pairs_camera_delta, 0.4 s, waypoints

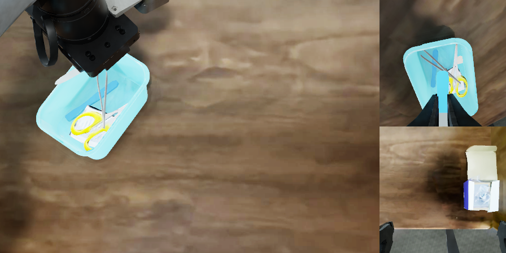R 291 -3 388, 10 -17 98, 99 0 -10, 90. L -100 -79 636, 6 29 96, 69 68 -25, 7. Camera 700, -8 -30 -95

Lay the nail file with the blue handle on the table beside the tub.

R: position x=+0 y=+0 z=+0 | L: position x=+42 y=+31 z=-5 rotation rx=+1.0 ry=+6.2 rz=+23.4 grip=-5
